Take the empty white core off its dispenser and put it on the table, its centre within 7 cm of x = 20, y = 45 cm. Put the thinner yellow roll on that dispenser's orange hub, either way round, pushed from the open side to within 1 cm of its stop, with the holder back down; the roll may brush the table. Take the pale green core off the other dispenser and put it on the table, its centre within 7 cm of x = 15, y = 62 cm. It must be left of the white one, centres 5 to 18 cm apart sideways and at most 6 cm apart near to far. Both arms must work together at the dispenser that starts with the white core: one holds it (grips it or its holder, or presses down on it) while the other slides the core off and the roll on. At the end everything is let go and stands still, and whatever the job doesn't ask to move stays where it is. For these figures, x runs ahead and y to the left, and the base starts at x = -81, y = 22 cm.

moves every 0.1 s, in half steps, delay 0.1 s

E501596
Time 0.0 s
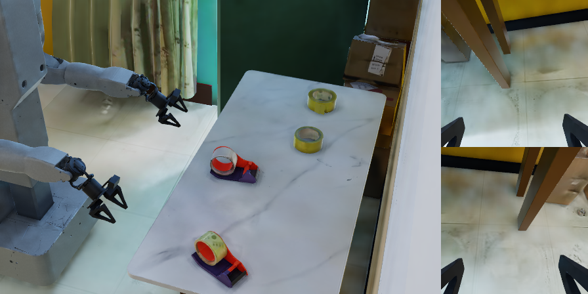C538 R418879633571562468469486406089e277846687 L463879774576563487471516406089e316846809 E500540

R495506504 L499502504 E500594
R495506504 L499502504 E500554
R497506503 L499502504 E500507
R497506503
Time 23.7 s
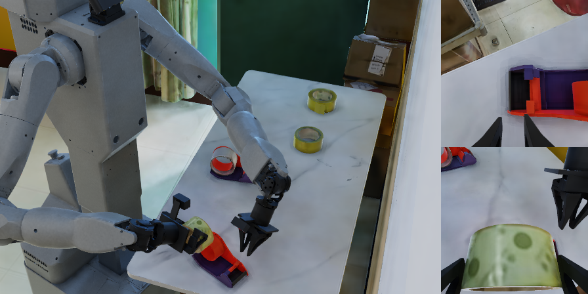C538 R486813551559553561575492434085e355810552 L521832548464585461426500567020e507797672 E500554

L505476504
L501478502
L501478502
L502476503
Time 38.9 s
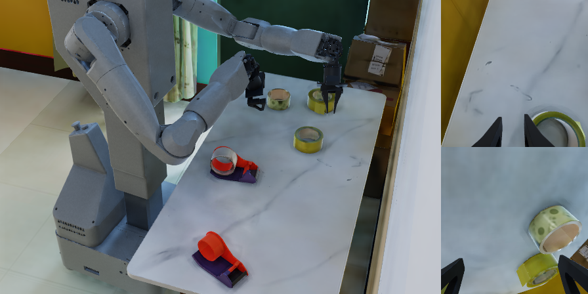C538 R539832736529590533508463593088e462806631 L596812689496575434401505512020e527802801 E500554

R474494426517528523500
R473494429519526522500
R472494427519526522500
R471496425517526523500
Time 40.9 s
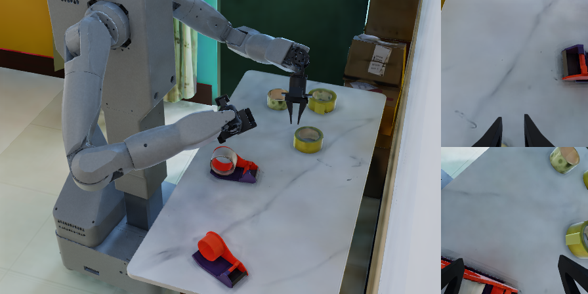C538 R515818674512569572592464519088e408800597 L562816677492578437401503516020e519812801 E500554

R474494426516524521500 L430520476503502501500
R476494426515524519500 L429524475
R472496427516524521500 L422522471502502505500e378592399
R471498430516524521500 L415520466502502505500e382586402
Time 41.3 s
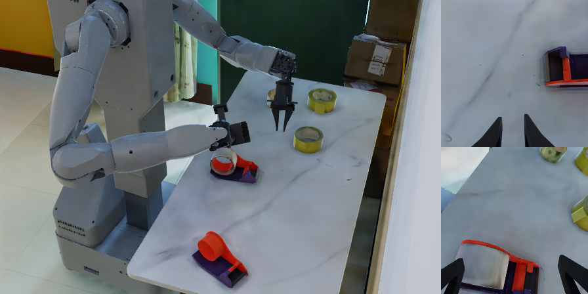C538 R509816659515560578598478498088e396793593 L551821674492579440402504518020e507822793 E500554

R476512436513520518500 L407526463501502506500e391572417
R478524446509516516500 L413526467501502506500e407554439
R484522459508512512500 L429520473501502506500e432534460
R490512478505506506500 L463506486
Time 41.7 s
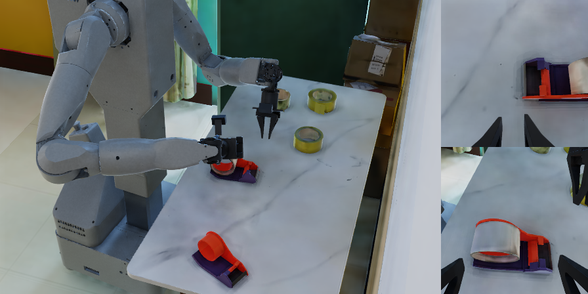C538 R506819648519556581598489485088e389789591 L535826668488580441402500520020e492832782 E500554

R494512487503504503500 L484498494
R496516491 L488498497
R496518491501502502500 L482500495
R496516491502502504500 L477504493
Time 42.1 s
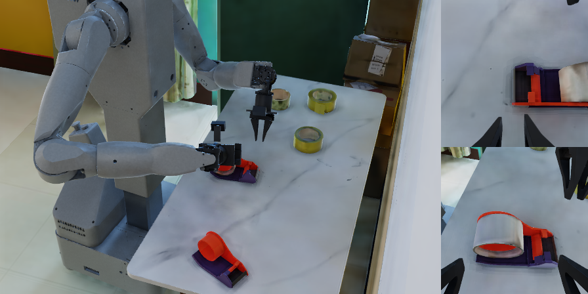C538 R505822646519555581598491483088e387789592 L533826667490580441402501519020e487834779 E500554

R497512493 L482504493
R497512493501502502500 L485502496501502502500
R496512495 L485500496
R498512495503502501500 L485500496
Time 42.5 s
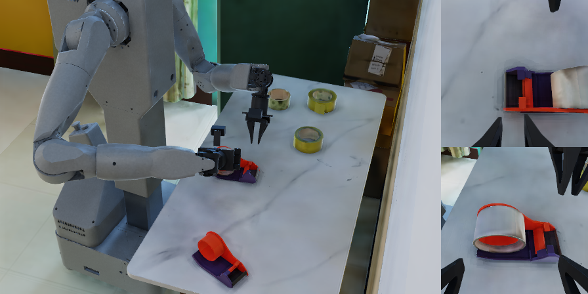C538 R505825645520555581598492482088e386790592 L530827666489580441402500520020e485835778 E500554

R498506496e494506507 L489498496
L493498499
hold
hold
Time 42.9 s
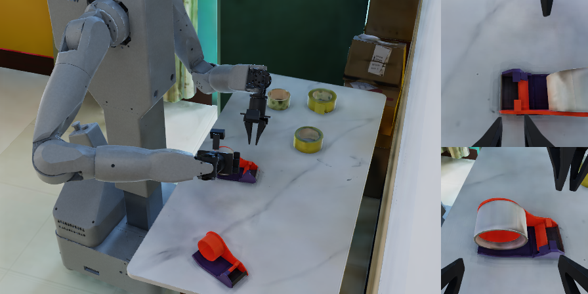C538 R504827644520554582598493481088e385791593 L529828665488580441402500520020e483836777 E500554

hold
R500496500
hold
hold
hold
R500496500
R500496500
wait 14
R499502522 L508518492
R499508547 L515538485
R500512564 L518552477
R496518570 L518556477
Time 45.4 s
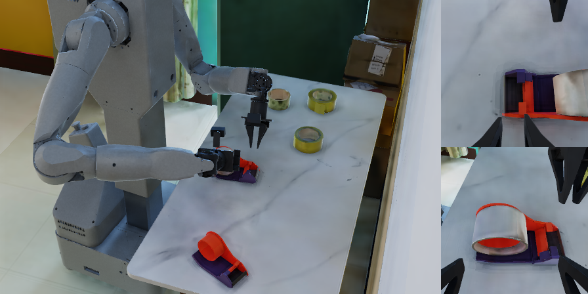C538 R505827649521554581598492481088e386792593 L531832663489580441402501520020e482836776 E500554

R499530562 L514554472
R500534550 L509550472
R500524530 L500532480e469504470
R499522518 L496524480e466504469
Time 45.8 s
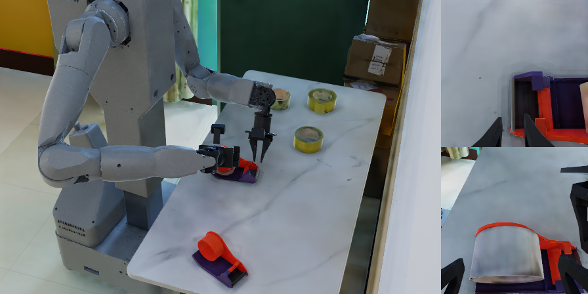C538 R504834661519554582598493482088e387797596 L533844659488580442402500520020e478838771 E500554

R502524510 L495524478
R504524509 L491520475
R503516507 L493518484
R501514506 L494514487
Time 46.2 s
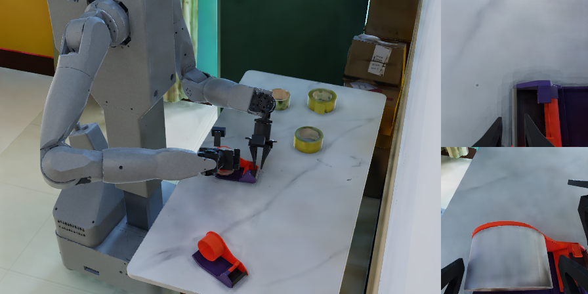C538 R505838662520554582598493481088e388799598 L533847655489580441402500519020e474838766 E500554

R503512501 L495512489
R502512499 L494512487e478500481
R501514502 L492512488e477500482
R501510502 L491508489
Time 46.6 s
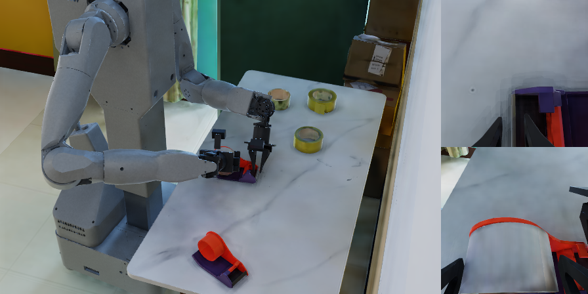C538 R505840662520554582598493481088e388800599 L533849654489580441402501520020e472839765 E500554

R501510502 L492504492
R502510499 L496504495
R502508499 L497504497
hold
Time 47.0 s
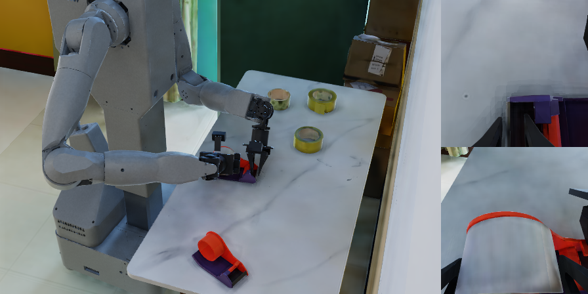C538 R505843662520554582598493481088e388801599 L531851653488580441402500520020e470839763 E500554

R501498502500498500484 L500500500499500498479
R500498500500498500484 L500498500499500498479
R502498499500500500488 L499498498500500500491
R498498501500500500489 L499498498500500500492
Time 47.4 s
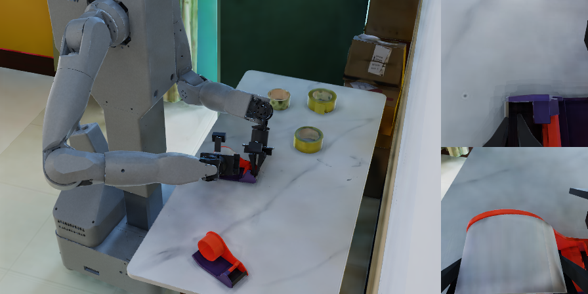C538 R505843663519554582598493481084e388802600 L531851653489580441402501520008e470839763 E500554

R500498500500500500489 L499498498500500500492
R500496500 L500498500500500500492
R500496500
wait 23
L500496500
R502488499
R504478498
R504472498
R503468503 L500496500
R498474486 L501496502
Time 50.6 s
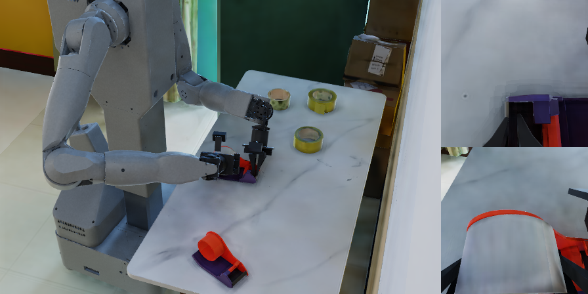C538 R505842663519555582598494481084e388801599 L531851653489580441402501520008e470839763 E500554

R495482465 L500496504
R491490451 L501496506
R494494452 L501496506
R494494463 L499496507
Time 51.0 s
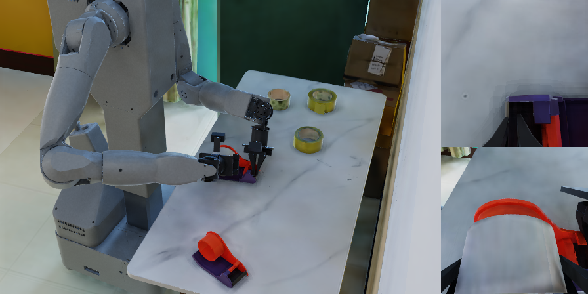C538 R504840656519554582598493482084e387799597 L531851653489580441402501520008e470839763 E500554

R497494479 L498496505
R499492483 L500496504e493498494
R499492483 L499496503e493498494
R500492480 L499496503
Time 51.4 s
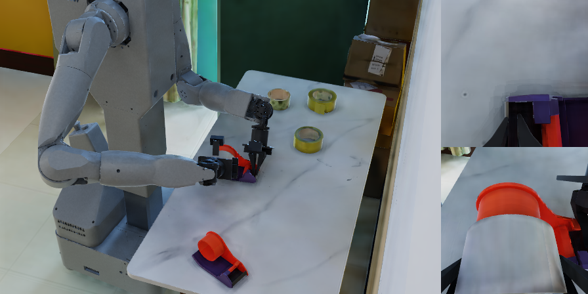C538 R504840653519554582598493482084e386797597 L532851653489580441402501519008e469839763 E500554

R497494479 L497496499
R496494482 L498496501
R496494482 L498496501
R498494486 L500494500
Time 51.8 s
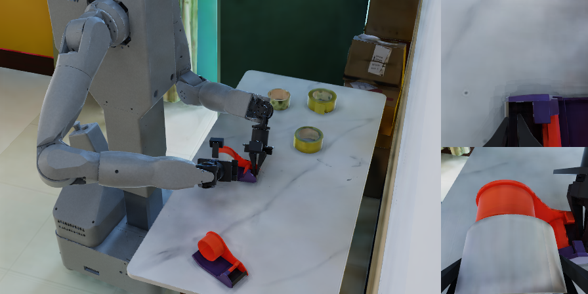C538 R503840650519554582598493482084e386796596 L532851653489580441402501519008e469839763 E500554

R499494492 L500496500
R498494496 L500496500
R499494498 L500496500
R499494498 L500496500
R499494498 L500496500
R499494498
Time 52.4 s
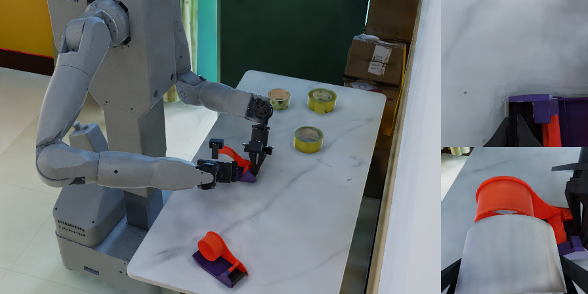C538 R503839649519554582598493482084e386796596 L531851653489580441402501520008e469839763 E500554

R499496498
hold
hold
hold
hold
L500496500
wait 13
L499496498
L500494500
L500490500500500500514
L500486500500500500509
R500462500499498498490 L502460505500500500513
R501428502 L506434513499500498505
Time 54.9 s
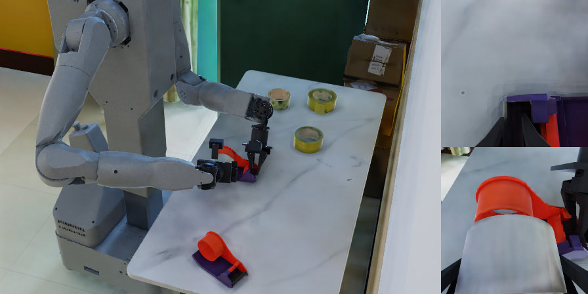C538 R503838649519553582598493482084e386794595 L530850654487580441402499520018e470839764 E500554

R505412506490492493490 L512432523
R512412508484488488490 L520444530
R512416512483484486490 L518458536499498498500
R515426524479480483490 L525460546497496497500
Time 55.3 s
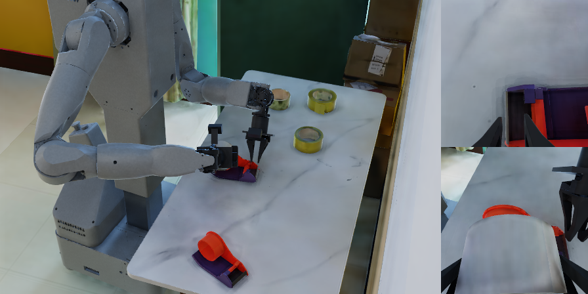C538 R503823651516559580599486490084e388791592 L532839659488580441402501521020e473839767 E500554

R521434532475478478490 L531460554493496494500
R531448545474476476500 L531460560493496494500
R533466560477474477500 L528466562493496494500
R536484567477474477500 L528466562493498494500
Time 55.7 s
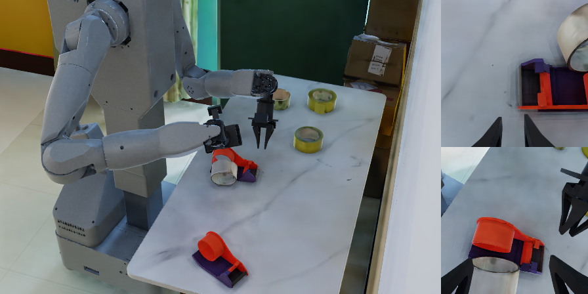C538 R508814656514571569596473509071e395790591 L538832670492577437402505518020e475839773 E500554

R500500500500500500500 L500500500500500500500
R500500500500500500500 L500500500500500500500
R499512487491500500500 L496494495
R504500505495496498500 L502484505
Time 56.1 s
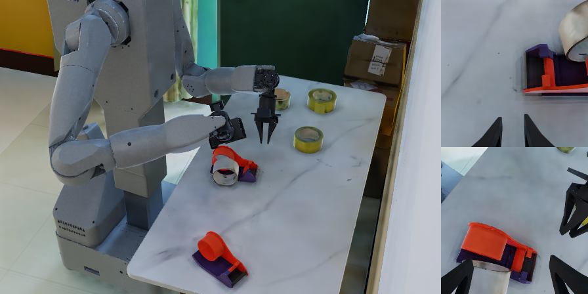C538 R509816658512574566595471514071e399791592 L538832673492576436402505518020e475839776 E500554

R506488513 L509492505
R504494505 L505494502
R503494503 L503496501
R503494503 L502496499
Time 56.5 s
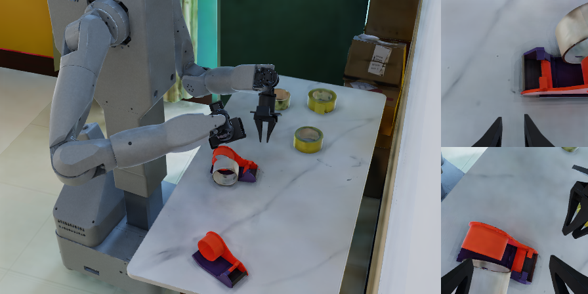C538 R509815659512573567594470515071e399792593 L539831673492576436402505518020e474839776 E500554

R501494502 L502496499
R501496502 L500496500
L500496500
L500496500
R498512490510506509518
R496526477521510517518
R495540469524512524510
R492546468524512524500
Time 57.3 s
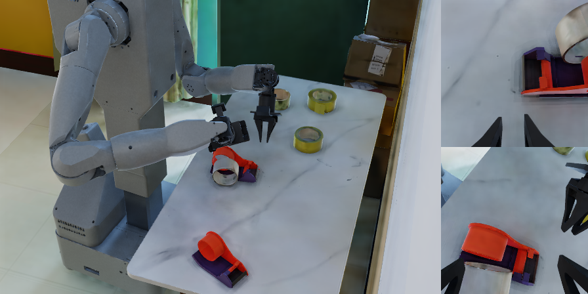C538 R509818656510567574597477507088e398793593 L539831673492576436402505518020e474839776 E500554

R492544473526512523500
R492544473526512523500
R495552478523512522500
R495558485522510519500
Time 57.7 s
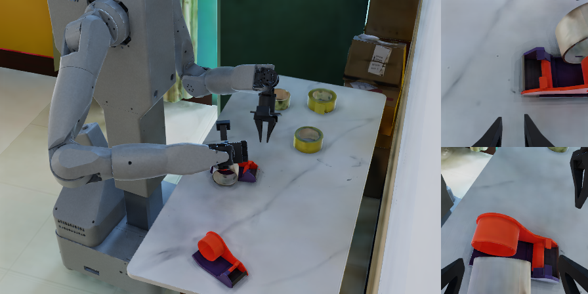C538 R508825651507556583600491498088e397796595 L539831673492576436402505518020e474839776 E500554

R495538494514506511500
R496534506505502506500
R499532512
R502532510
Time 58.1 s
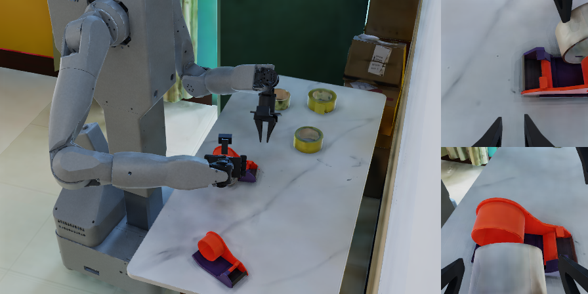C538 R508834650506549587600499494088e396799598 L539831673492576436402505518020e474839776 E500554

R501520506
R500516504
R499518503
R499520503e502496499
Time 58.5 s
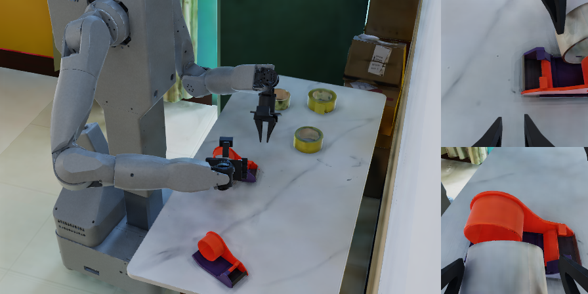C538 R508838651507549587600498494088e397801599 L539831673493576436402505518020e474839776 E500554

R497518503e501494497
R499512498
R503510497
R505508496
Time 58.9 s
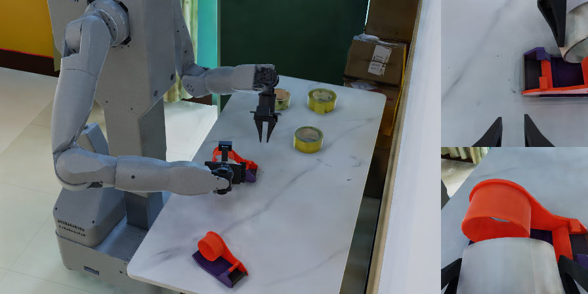C538 R507843652506549587600499494088e397802599 L539831673493576436402505518020e474839776 E500554

R501506497
hold
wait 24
R500500496
R500502489
